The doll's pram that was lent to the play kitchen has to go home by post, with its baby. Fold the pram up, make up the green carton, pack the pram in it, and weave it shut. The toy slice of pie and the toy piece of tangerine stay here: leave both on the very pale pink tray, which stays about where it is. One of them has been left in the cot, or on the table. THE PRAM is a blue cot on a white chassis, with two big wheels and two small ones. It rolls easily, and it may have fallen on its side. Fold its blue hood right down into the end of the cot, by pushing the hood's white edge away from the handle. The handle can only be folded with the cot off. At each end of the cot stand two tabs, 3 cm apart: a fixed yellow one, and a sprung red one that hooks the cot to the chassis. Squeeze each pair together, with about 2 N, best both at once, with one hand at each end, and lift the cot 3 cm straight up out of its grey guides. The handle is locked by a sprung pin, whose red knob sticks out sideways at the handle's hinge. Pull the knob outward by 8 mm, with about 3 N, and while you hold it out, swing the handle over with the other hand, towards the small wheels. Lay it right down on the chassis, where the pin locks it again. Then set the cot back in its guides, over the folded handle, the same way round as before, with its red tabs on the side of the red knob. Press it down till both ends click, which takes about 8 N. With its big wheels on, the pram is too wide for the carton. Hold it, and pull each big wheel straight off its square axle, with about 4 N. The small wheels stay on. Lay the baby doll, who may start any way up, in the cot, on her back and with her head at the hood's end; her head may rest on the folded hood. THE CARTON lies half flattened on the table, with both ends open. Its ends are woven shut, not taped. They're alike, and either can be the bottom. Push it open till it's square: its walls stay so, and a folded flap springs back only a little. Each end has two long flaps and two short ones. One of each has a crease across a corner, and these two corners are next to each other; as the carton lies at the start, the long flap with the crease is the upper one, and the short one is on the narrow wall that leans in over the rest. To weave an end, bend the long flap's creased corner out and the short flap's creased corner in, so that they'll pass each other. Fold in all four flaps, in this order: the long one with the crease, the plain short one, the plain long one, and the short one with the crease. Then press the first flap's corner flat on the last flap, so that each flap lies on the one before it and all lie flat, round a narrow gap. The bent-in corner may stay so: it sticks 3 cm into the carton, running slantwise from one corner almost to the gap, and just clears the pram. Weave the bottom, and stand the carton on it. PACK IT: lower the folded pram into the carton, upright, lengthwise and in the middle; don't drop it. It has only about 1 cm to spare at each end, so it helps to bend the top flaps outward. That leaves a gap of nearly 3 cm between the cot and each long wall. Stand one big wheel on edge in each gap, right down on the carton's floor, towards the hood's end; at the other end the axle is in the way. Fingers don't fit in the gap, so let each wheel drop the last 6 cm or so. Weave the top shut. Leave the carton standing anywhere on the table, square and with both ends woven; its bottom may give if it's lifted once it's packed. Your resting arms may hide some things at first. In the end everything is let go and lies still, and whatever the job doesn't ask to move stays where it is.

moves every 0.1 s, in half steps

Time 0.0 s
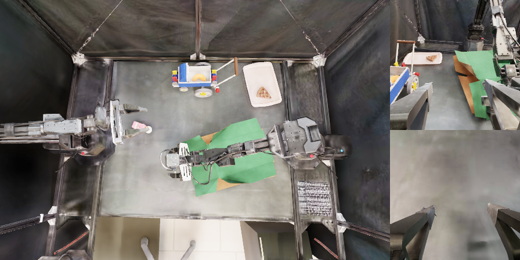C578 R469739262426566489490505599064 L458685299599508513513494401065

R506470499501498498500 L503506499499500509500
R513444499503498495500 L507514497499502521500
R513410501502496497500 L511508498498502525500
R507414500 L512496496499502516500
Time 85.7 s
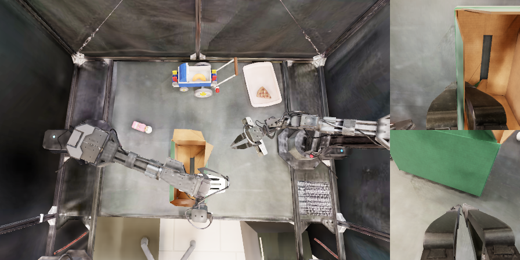C578 R535714278425557468461501592000 L509707246515599502401515501002

L492470490499504494498
L492470490499504494540
L490470489498504496540
L491470487496504495533
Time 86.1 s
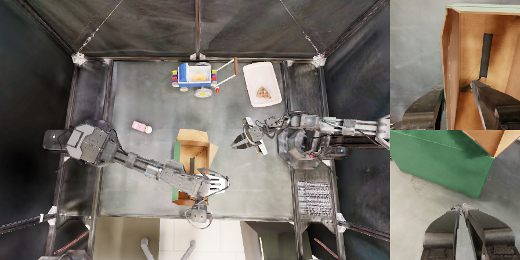C578 R535714278425557468461501592000 L509707246514599503401514502037

L492468490497504493513
L495470490497504493500
L494470491497504493500
L492470490497504493500
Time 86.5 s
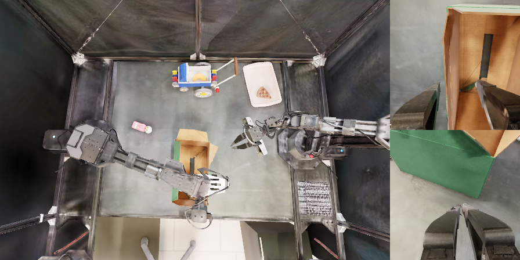C578 R535714278425557468461501592000 L509707245515599502401515502045

L492470490497504493500
L498442489497504493500
L502412489497504493500
L506396490497504493500
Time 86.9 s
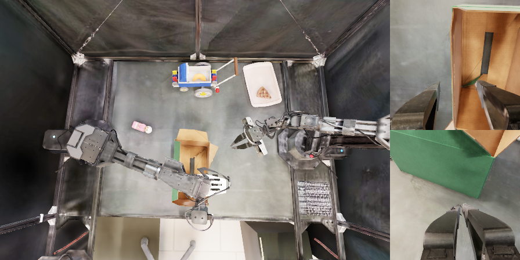C578 R535714278425557468461501592000 L510700245516599502401516502045

L504404490498504496500
L501434491
L496460491498504496500
L496484491
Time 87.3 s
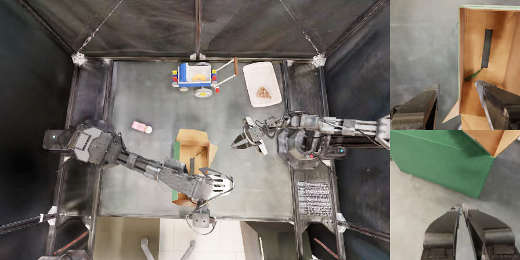C578 R535714278425557468461501592000 L511692245516599502401516502045

L496494491498504499500
L495500492
L494504494501504503500
L493508493
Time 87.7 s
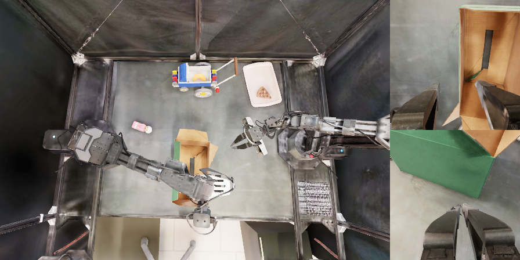C578 R535714278425557468461501592000 L511694245515599503401515502045

L493504493501504503500
L493496493
L493494493
L494488494
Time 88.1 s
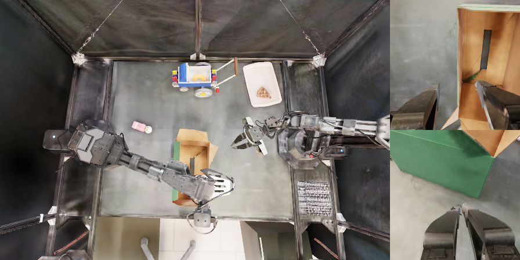C578 R535714278425557468461501592000 L511696245513599503401513502045

L494488494
L494486494
L494486494
L494486491
L494486494
L494486494
L494486491
L494486491
L494486494
L494486494
L494486494
L494486494
L494488494
L494488494
L494486494
L493488493
L494488494
L494488494
L494488494
L494488494
L494486494
L494486494
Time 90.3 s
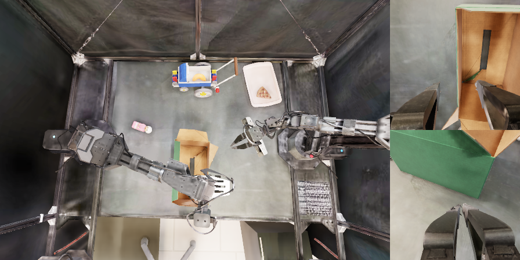C578 R535714278425557468461501592000 L511696245513599503401513503045

L496486495
L496486495
L493478503495484497500
L487470509492468495500
L485470512490458496500
L485474516490456496500
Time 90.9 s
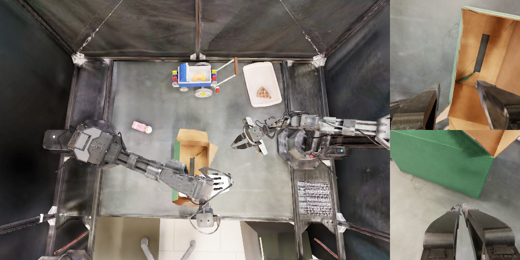C578 R535714278425557468461501592000 L509695245513599502402514484045

L487480520492454497500
L488480523492454497500
L486480522490454496500
L487480525490454496500
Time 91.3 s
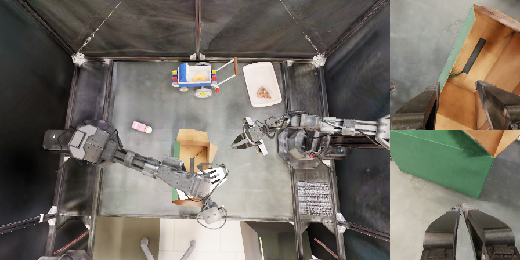C578 R535714278425557468461501592000 L507694247513599502410512457045

L488480523492454497500
L487482520492454497500
L486484522492454497500
L486484522492454497500
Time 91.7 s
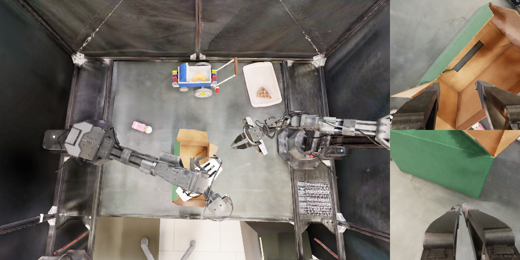C578 R535714278425557468461501592000 L504693250512599502426510434045

L486484522492454497500
L486482522492454497500
L486484522492454497500
L485484519492454497500
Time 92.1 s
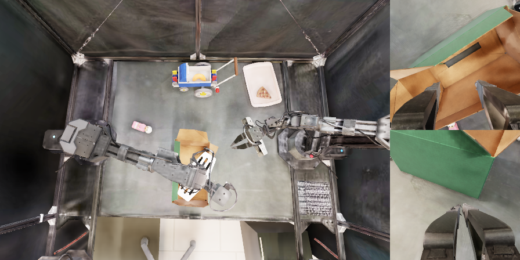C578 R535714278425557468461501592000 L502693252511599502447507415045

L486486522492454497500
L485484519492454497500
L485486519492454497500
L485486519492454497500
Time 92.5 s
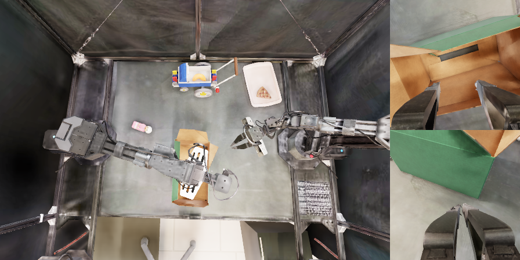C578 R535714278425557468461501592000 L499692254510599501473504404045

L487486520492454497500
L485488519494454498500
L485488519494452498500
L485490519494454498500
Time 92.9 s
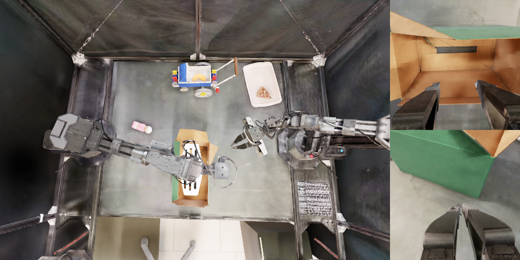C578 R535714278425557468461501592000 L497692256510600500501500400045

L487488520494454498500
L485490519494454498500
L485490519494452498500
L485490519494454498500
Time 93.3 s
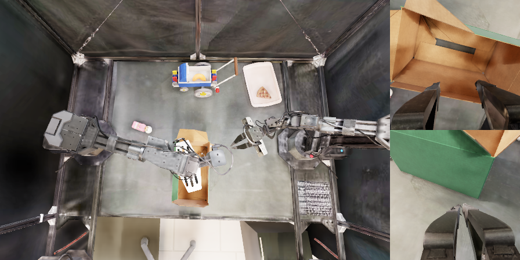C578 R535714278425557468461501592000 L494692257509600499530497405045

L485492519494454498500
L486492517496454500500
R497478498501498503514 L485494519496454500500
R492458497500498504513 L484496518496454500500
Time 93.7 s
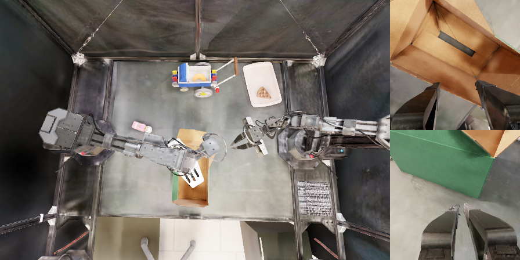C578 R535712278425557468461501592007 L492692259509600499555494417045

R492444497500496504521 L484494518496454500500
R495442497501496503513 L485494516496454500500
R496432495503494502520 L486496517496454500500
R496422495506492499514 L486496517496454500500
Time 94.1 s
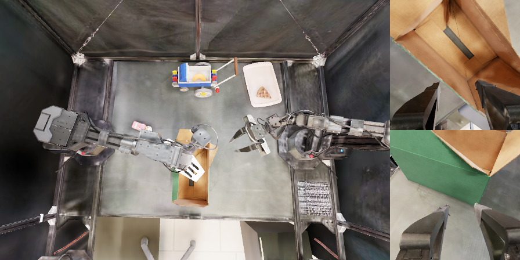C578 R534702277425557466459502591032 L489692260508600499576493436045

R487426482511482498520 L485496519496454500500
R479436473512476496514 L484496518496454500500
R476448456515466495508 L484498518494454501505
R473454449516460494500 L485498519494454501505
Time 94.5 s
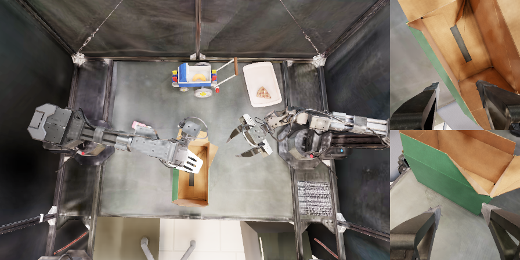C578 R531692272433562459446497584049 L487692262508600498591492460048

R472460447518458495500 L485500519496454502500
R474462448519458493500 L485502516496454502500
R476466449520458491500 L485502516497454501500
R478468453520460491500 L485502519497454501500
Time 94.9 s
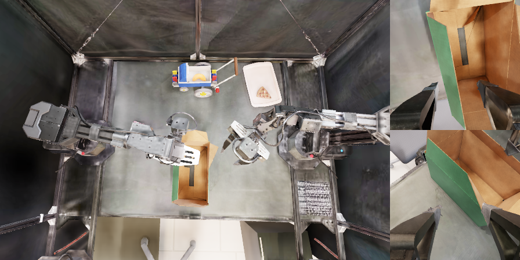C578 R527686264448570451426491567049 L484692263508600497599492487049

R479468455521462492500 L489500514497470501500
R480470457524462492500 L494502513500486500500
R480470457527464491500 L498502511
R481472459527466491500 L497502508
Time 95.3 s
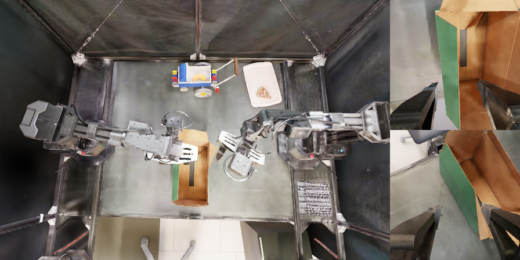C578 R523682257464580453412488547049 L484692264508600497600492496049

R480474461529466492500 L499500509
R479474465530468493500 L497500508
R478472467533470493500 L497500508
R479472465533474493500 L499502509
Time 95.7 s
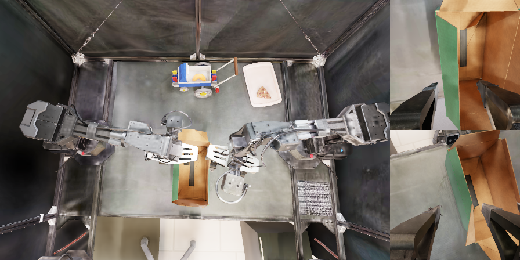C578 R519678252478590463404487527049 L484692264508600497600492496049

R479474465535476494500 L497500508
R481470467537476495500 L497500508
R482468465540480497500 L499502509
R485466464542484498500 L499500509
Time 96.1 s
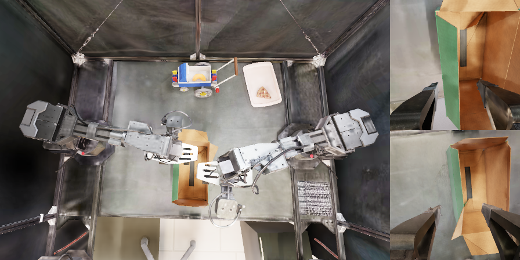C578 R515675247487598483401488510049 L484692264508600497600492496049

R486488463538488500500 L497498508
R487514461537492502500 L499498509
R493534477522496502500 L499500509
R501540487510498504500 L498500506
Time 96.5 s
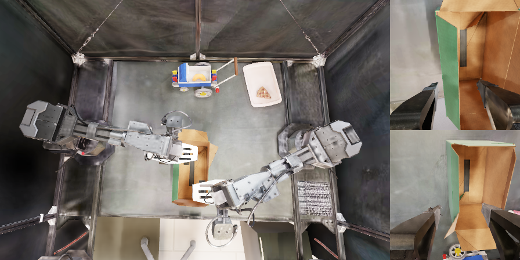C578 R513680241489599500401489503049 L484692264508600497600492496049

R503538499 L499502509
R505530503 L497502508
R507514504 L497502508
R507504504498500506500 L497498508
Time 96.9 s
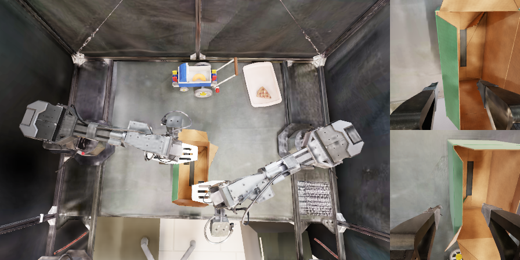C578 R513688241490599502401490503049 L484692264508600497600492496049

R507498504 L498500511
R507490504 L499500509
R506482502498500506500 L497500508
R505478503498500506500 L497500508
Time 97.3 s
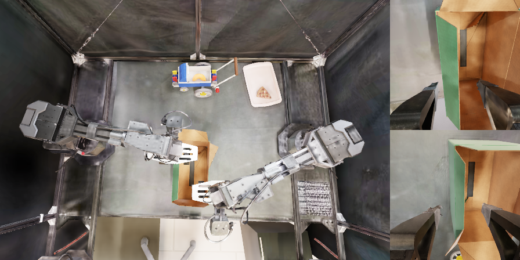C578 R513691241490599502401490503049 L484692264508600497600492496049

R504482505500502504500 L497500508
R502490504 L499502509
R502494504501502503500 L497500508
R501500503 L497500508
L497500508
R501498503 L497500508
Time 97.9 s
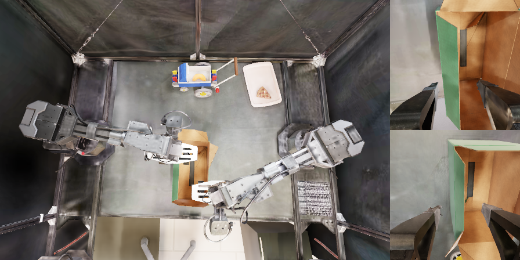C578 R513691241490599502401490503049 L484692264508600497600492496049

R502494504 L497500508
R502494504 L497500508
R502494504 L497500508
R502494504 L499498509
R503490502 L497500508
R503490502 L497500508
R503492502 L499500509
R502492504 L498500506
R503492502 L498500506
R502492504 L497500508
R502490501 L498502506
R502490504 L497500508
R501490503 L497500508
R503490502 L497502508
R503490502 L497500508
R501492503 L497500508
R502490504 L497502508
R502490501 L499500509
R502490501 L499500509
R502490504 L499502509
R502490501 L499502509
R502490504 L498498506
R501492503 L497502508
R502490504 L499500509
R496520507502502501500 L494530510
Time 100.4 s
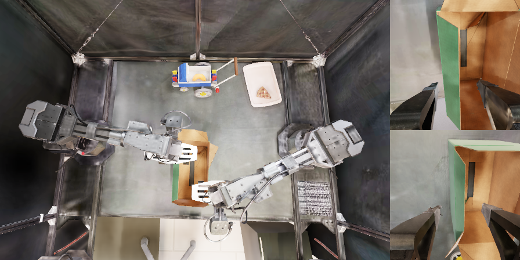C578 R512692241490599502401490503049 L483693264508600497600492496049

R491548511 L489558517
R488558511 L488568519502498501500
R492554512 L492568516
R496552510 L496566514502500504500
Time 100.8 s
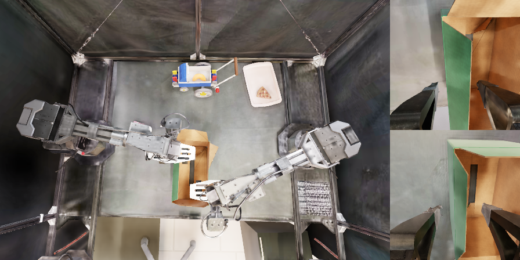C578 R511703241491600503400490503049 L482703265508600497600492497049

R500532507501502503488 L492540509502500501488
R503512507499502502488 L489520510502500501488
R503498507499502502480 L485508509502500501480
R503494507501502503486 L485502509502500501486
